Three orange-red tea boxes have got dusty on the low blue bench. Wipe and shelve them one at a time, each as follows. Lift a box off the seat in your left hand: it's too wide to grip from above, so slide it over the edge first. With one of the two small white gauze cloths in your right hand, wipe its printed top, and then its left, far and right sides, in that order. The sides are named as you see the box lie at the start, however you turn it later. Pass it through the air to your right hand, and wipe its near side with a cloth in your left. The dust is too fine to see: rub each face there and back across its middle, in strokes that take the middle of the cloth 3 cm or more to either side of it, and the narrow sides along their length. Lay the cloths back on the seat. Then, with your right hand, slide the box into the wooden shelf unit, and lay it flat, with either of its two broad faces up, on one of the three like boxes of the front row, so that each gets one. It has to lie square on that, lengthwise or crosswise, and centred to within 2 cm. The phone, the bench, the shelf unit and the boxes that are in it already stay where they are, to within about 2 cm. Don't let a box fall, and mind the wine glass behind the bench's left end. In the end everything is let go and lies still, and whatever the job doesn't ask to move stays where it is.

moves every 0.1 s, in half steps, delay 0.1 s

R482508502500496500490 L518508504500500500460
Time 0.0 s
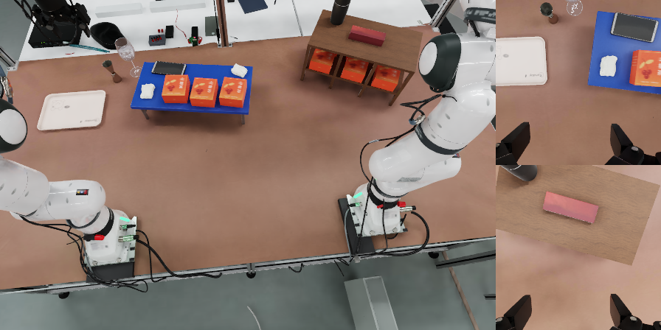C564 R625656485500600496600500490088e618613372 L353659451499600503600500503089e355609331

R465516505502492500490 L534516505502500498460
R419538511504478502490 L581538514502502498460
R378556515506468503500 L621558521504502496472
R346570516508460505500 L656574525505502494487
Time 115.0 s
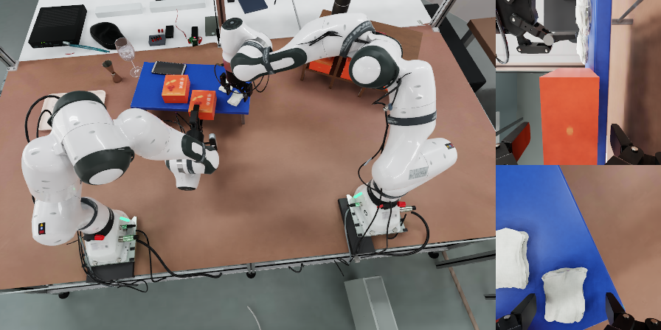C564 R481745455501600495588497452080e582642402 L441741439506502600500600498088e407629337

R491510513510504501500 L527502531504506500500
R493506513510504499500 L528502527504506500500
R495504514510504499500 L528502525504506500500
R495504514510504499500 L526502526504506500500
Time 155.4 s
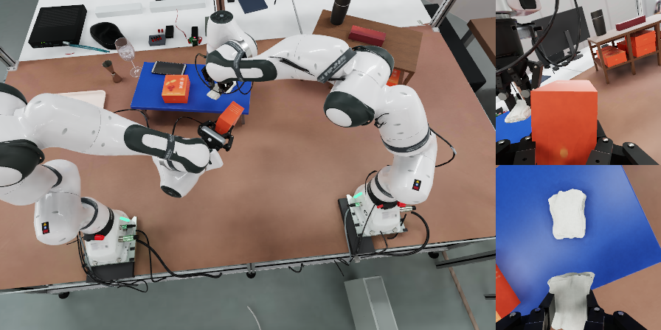C564 R460732453486599504585514449037e562639375 L474719407543527586582530451050e373611329

R457554532505498492490e557614684 L543472494496492496490
R472524518e579578670 L543472494494492497490
R485514513e591558665 L545472494494492497490
R491508511e595550663 L547474494494492497490
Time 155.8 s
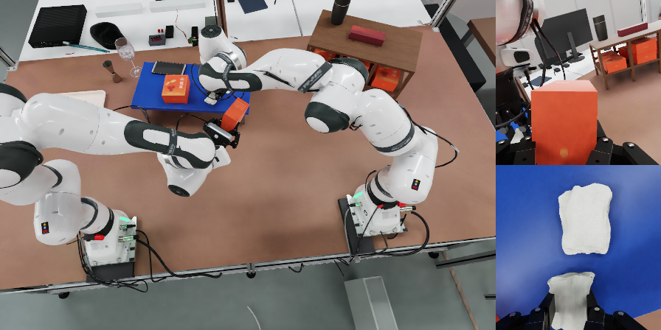C564 R455745457490599506586511451037e554652381 L479713407541527587584527453050e373611328

R491510511e595548663 L547474494496492498490
R489508511502502500539e597548664 L547476494496492498490
R489504511502502500539e597546664 L549480494496494498490
R487498511502502500539e597544664 L551482497496492498490
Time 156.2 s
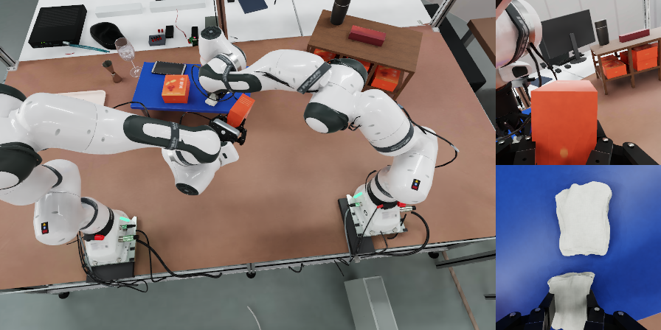C564 R455747457491599505586511451040e554653381 L485707406538527588586525455050e373611328

R487496511502502500532e598544662 L551484497494492497490
R487474511502502500521e600536660 L550488499496492498490
R487450511502502500508e600528656 L548492498496494498490
R491416509e605516650 L538504500496494500490
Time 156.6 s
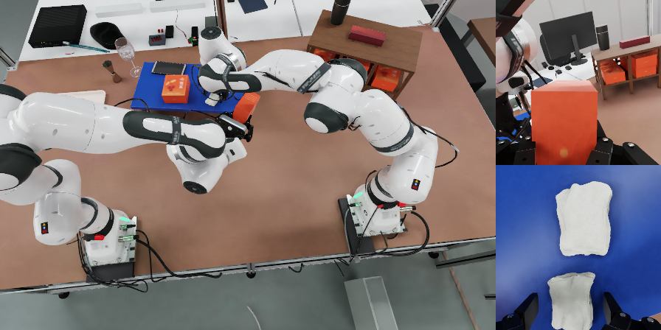C564 R455746458491599506586511451075e554653381 L490701405537527589588522457050e374611327

R497386508498502500500e607504646 L528512501498494502490
R526366500485496507500e640476654 L520516502
R553356495475492514500e670460660 L516518501
R588358478456482524500e713442672 L514518501
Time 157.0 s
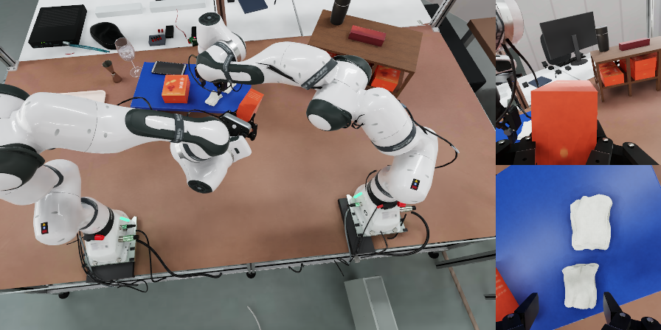C564 R455732458489599503587512451075e557649381 L493700405536528589588521458050e375612327

R620362465441476533500e745442679 L512518501
R638374444432474538500e769448680 L512516501
R645382431428474542500e781466679 L512514501
R639398410428476544513e791482672 L508510503
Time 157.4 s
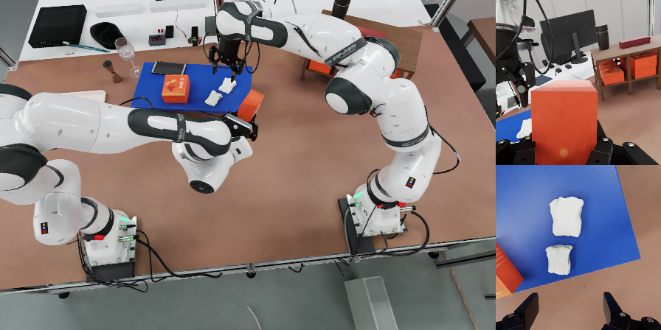C564 R471713455475593473590512458075e570637384 L494701405535529589588521458050e377612328

R632410396428478544513e798500666 L504504502
R624428381427482546513e807514657
R620438371427484546500e819526652 L498496502
R591460366438490540500e812532643 L496494500
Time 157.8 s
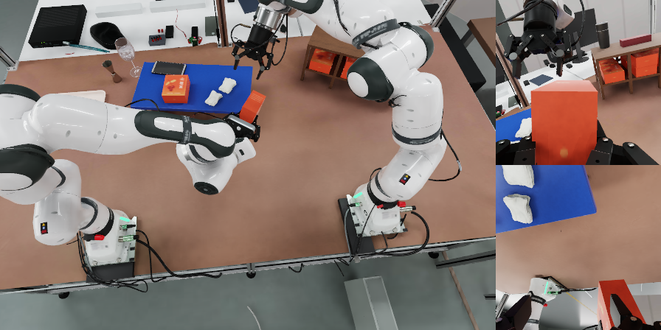C564 R493701442462568438591516462088e583629386 L495703405534529590589522459050e379613328

R563478365449492533500e809540637 L496496500
R517496377468496523500e787544635 L496496500
R484508386481496514500e769550635 L496496500
R467510405491498507500e760554641 L496496500
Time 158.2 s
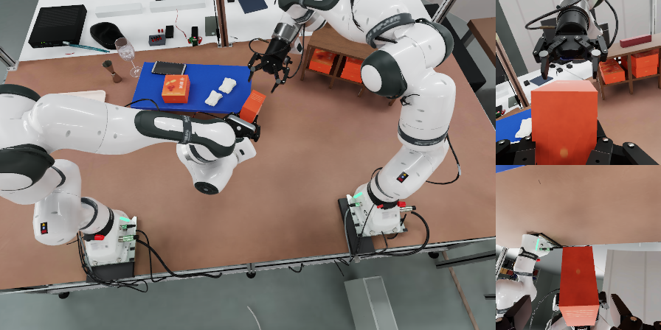C564 R503700425456544422590520460088e589624384 L495703405534528590589522459050e379613328

R457512420e753558648 L496496500
R463508440e753562656 L496496500
R472504457e754564664 L496496500
R482496476501502506500e755568672 L496496500
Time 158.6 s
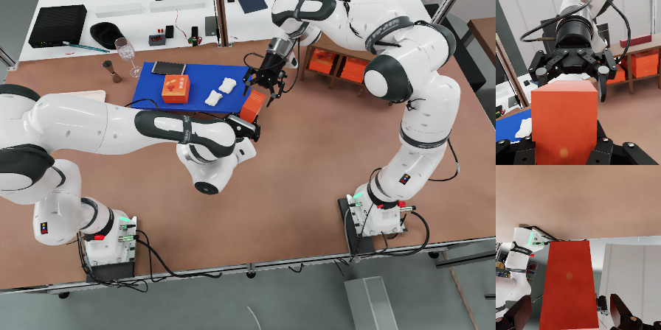C564 R498704413457542420590519461088e589622380 L495703405534528590589522459050e379613328

R489490489499504506500e757570678 L496498500
R492488495499504506500e756570682 L496498500
R492488497e754572682 L494500499
R492488499e754572684 L494502499
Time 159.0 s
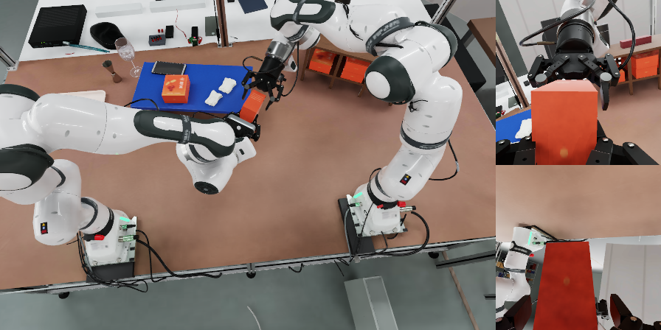C564 R498705411456542420590519461088e589622379 L495702405534528590589522459050e379613328

R492488499e754574684 L494502499
R494490499e752574686 L494502499
R496492500e752574686 L496502500
R496496500e750576688 L496502500
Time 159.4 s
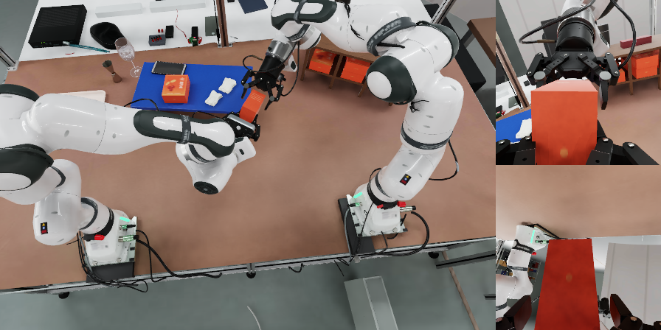C564 R497704411455541421589521460088e589621378 L495702405534528590589522459050e379613328

Re750578688
Re748578690
Re748578690
Re748578690
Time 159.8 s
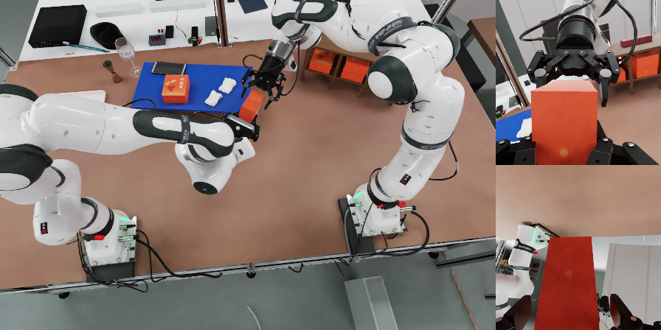C564 R497703411454541421589522460088e590621378 L494702405534528590589522459050e378613328

Re748578690
R498500496e748578690
R498500496e748578690
R497500494e746578689
R497500494e746578689
R497500492e746578689
R497500492500496500460
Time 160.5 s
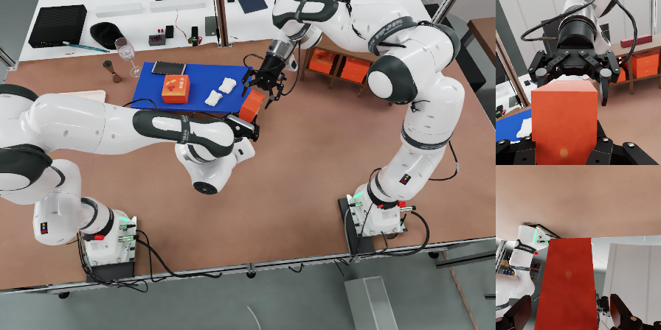C564 R497703412454541421589522459088e590621378 L494702405534528590589522459050e378613328

R497500492500496500460
R497500494500498500460
R497500494500498500460
R497500494500498500460
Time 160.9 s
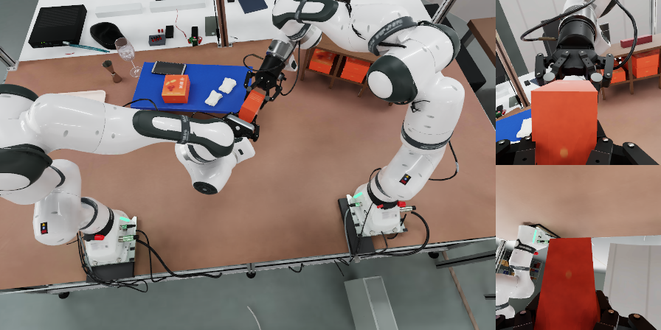C564 R497703412454541421589522459054e590621378 L494702405534529590589522459050e378613328

R497500494500498500460
R497500494500498500460
R497500494500498500460
R497500494
